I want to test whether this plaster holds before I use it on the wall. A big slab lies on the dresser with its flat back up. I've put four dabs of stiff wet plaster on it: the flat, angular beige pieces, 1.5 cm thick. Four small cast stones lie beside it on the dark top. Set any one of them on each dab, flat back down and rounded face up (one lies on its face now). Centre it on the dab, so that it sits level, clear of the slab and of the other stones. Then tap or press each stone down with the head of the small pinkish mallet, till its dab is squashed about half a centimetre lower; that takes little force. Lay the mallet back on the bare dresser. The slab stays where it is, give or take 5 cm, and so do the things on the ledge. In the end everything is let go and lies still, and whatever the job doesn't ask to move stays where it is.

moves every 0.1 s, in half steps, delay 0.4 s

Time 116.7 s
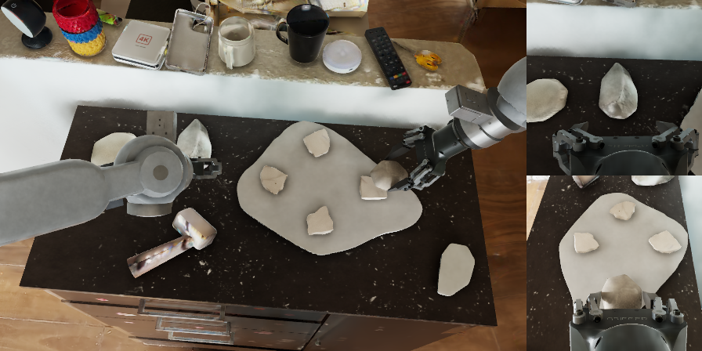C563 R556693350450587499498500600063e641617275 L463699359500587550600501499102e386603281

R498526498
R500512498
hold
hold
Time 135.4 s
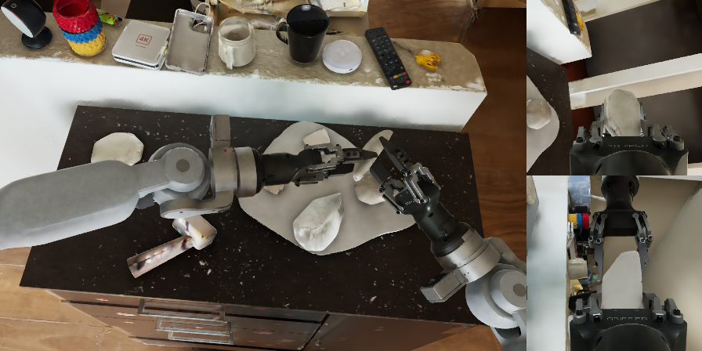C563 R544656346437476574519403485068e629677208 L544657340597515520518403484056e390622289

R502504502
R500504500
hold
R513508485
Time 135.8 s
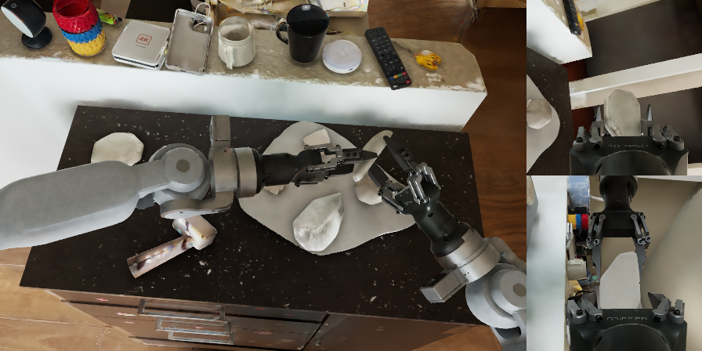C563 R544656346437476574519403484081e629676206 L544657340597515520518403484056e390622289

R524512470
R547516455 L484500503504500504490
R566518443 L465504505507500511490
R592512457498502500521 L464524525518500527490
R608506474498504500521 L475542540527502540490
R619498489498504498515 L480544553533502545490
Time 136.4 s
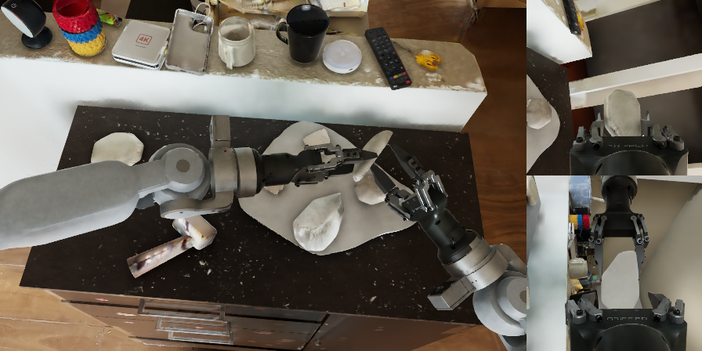C563 R551657339436475573519403484081e628671199 L541657341597517520521404482056e389620288

R621496493e525434486 L482548557535500547490
R611494496e534430497 L484550557534500549490
R595500495 L484548555532502549490
R570500497 L484546557532502549490
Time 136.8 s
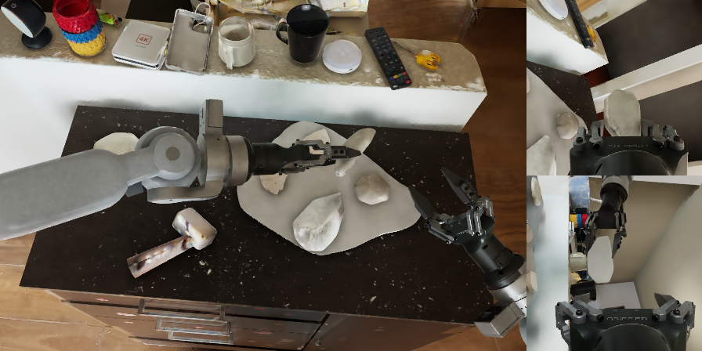C563 R568657334437476573520403485101e629662190 L536665348590536524543416466056e390615289

R552498500e521454508 L484548557534500549490
R526498498e529444512 L484550555534500549490
R508506501 L484550555533502547490
R502506500 L484548549529502540490e558488532
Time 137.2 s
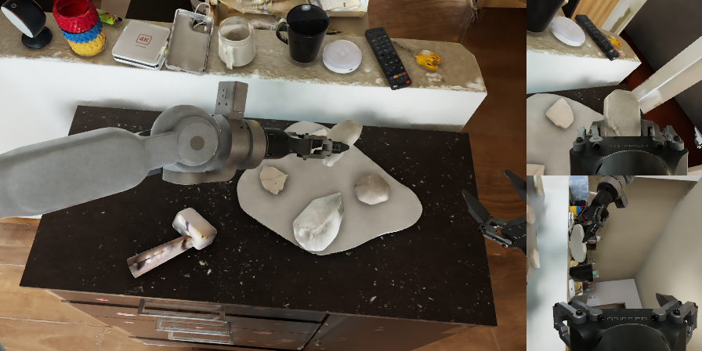C563 R589655332437476574519403485101e633651189 L532676361570561537570453446056e400605296

Re517466513 L485550543524500534490
Re521456516 L490552525512500521490
R498506500 L495546514507500513490
L493542510504498506490
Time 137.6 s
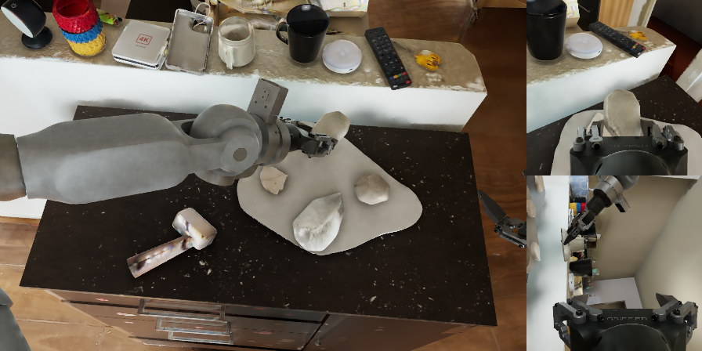C563 R591655332437476574519403485101e636645190 L529686372549570552578490439056e411600302

Re515466515 L498542502
Re519456519 L496544502
R496502500 L498542500
L500526500
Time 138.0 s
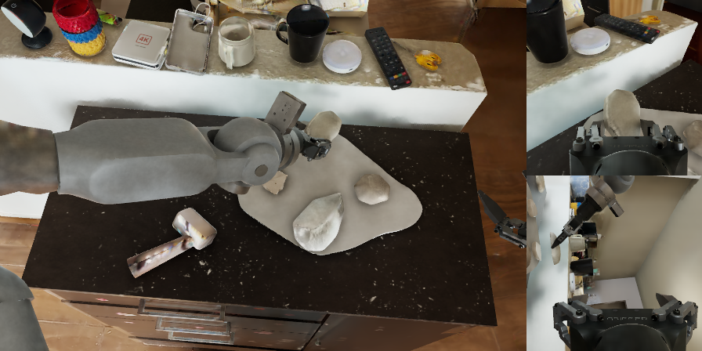C563 R591656332437477574518403485101e638641192 L528695374544570556579500438056e417602306

L500510500
hold
hold
hold
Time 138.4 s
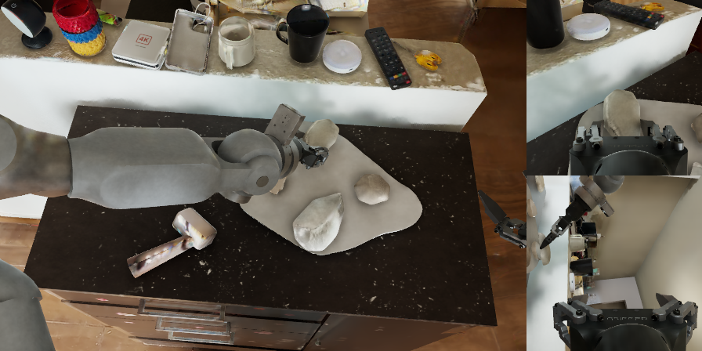C563 R591656332437477574518403485101e639638193 L528701374543571556579500439056e418605307

hold
hold
hold
L500504500
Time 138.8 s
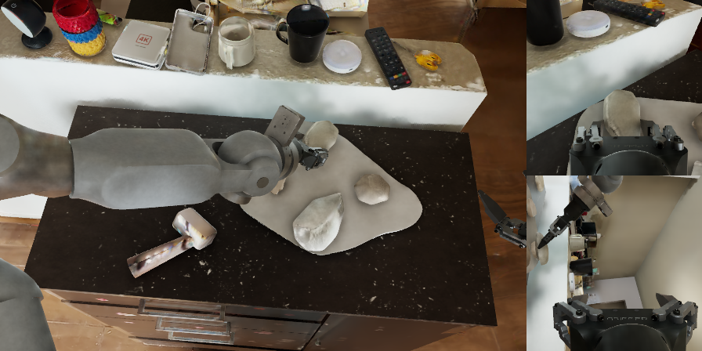C563 R591656332437477574518403485101e640637193 L528701374543571556579500439056e418605307

L500506500
L498508500
L498506500
L500506500
L500506500
L500506500
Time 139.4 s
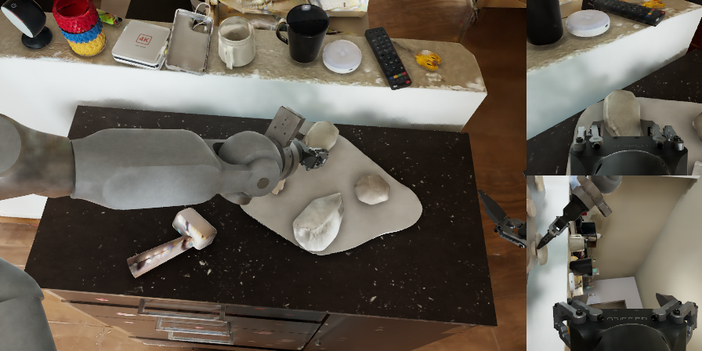C563 R591656332437477574518403485101e640637193 L528702375543571556579500439056e418606307

L500506500
L500506498
L500500500
hold
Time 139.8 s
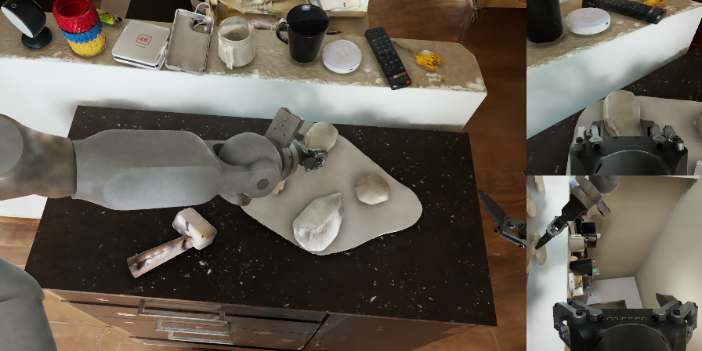C563 R591656332437477574518403485101e640637193 L528703375543571556579500439056e418606308

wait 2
L500500500500500500520
L500500500500500500520
L500500500500500500517
L500500500500500500506
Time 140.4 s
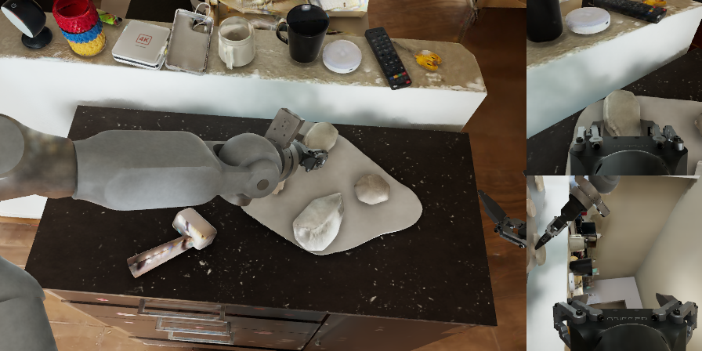C563 R591656332437477574518403485101e640637193 L528703375543571556579500439056e418606308

hold
hold
hold
L498478496
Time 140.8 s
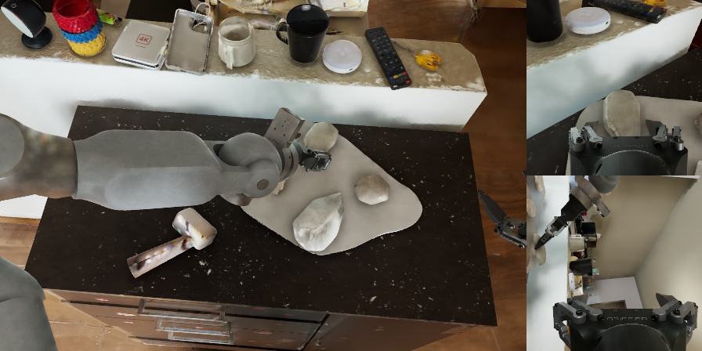C563 R591656332437477574518403485101e640637193 L528703375543571556579500439074e418606307

L494454494
L471426490500502500528
L445418484500504502528
L411452485498506502519
L389494484496508504505
L367520486493506508500
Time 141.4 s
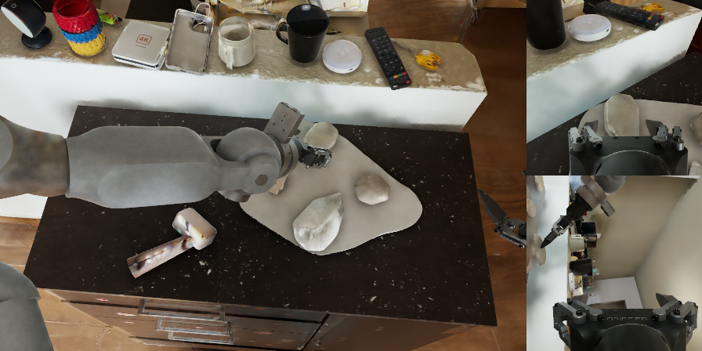C563 R591656332437477574518403485101e640637193 L523693373543571555579500438089e411602302

L373516486494508506500
L375514489494508506500
L373514488494508506500
L370512492494506506500
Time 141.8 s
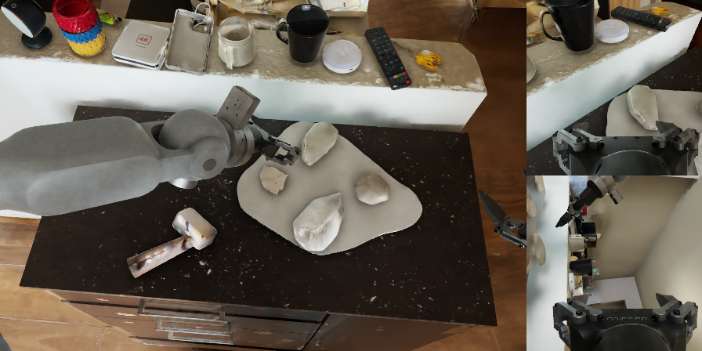C563 R591656332437477574518403485101e640637193 L504690371544574551575501434101e398598291

L368514496494506506500e463486435
L370512494496506506500e472482442
L366510498496506506500
L368512496496506506500
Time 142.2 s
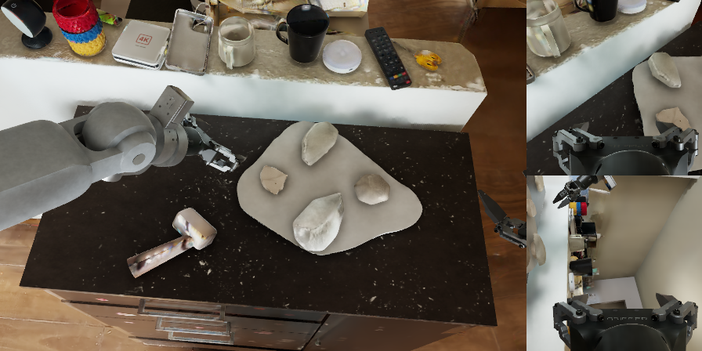C563 R591656332437477574518403485101e640637193 L475693368544579543569501428101e384599275

L366512498496504506500
L368512496496506506500
L366512498496506506500e492494475
L370510498496504506500e495494484
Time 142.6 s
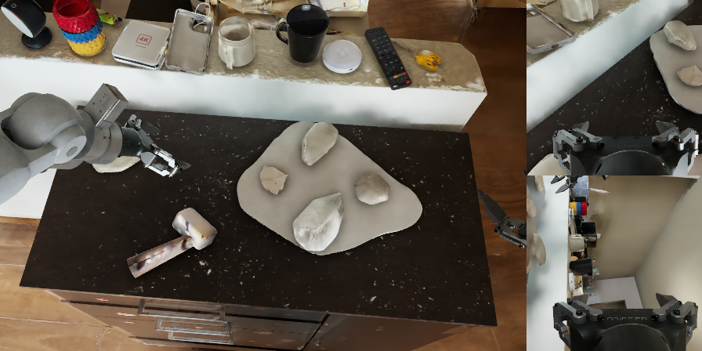C563 R591656332437477574518403485101e640637193 L448696366543582537564501423101e378598264

L372512496496504506500
L404508499498504504500
L428506501
L454504499498502502500
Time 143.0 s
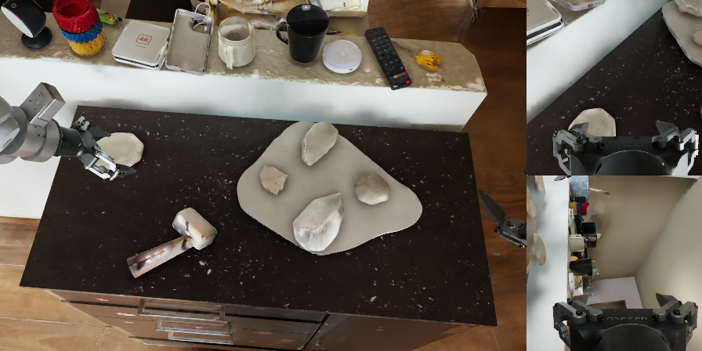C563 R591656332437477574518403485101e640637193 L423698364542585531559500419101e375599259

L462506497
L478506498
L492506497
L498504496
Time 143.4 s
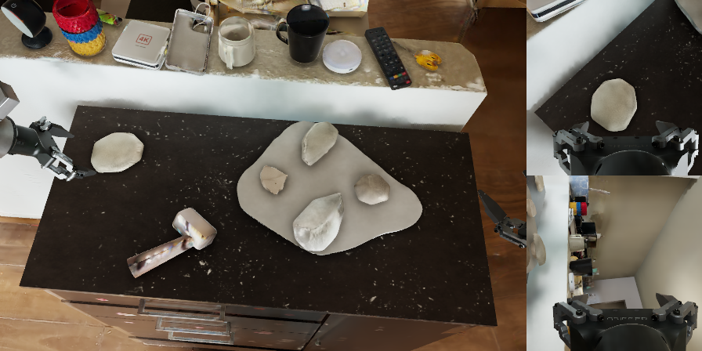C563 R591656332437477574518403485101e640637193 L410699364541586529558500418101e375599258

L498504498
L498504498
L500504498
hold
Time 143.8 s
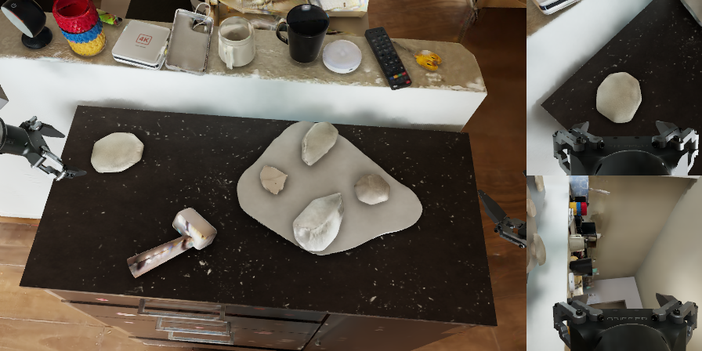C563 R591656332437477574518403485101e640637193 L408699364541586529558500418101e375599259

hold
L515508511
L530514522500504500500
L553518540500508500500
L562522555502506500500
L551528544502506502500
L532530528
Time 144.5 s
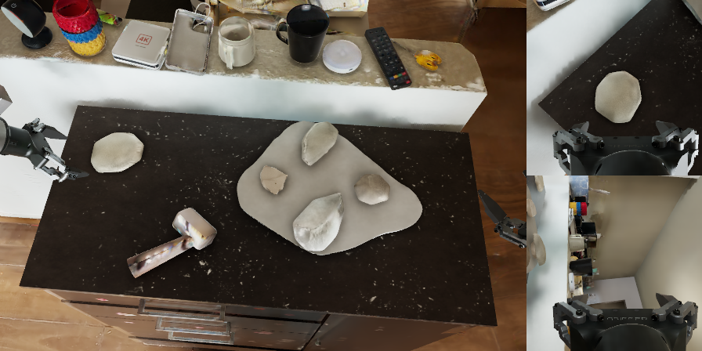C563 R591656332437477574518403485101e640637193 L412702366542587528556499417101e378599264

L517532517
L509532511
L505530508
L505530508
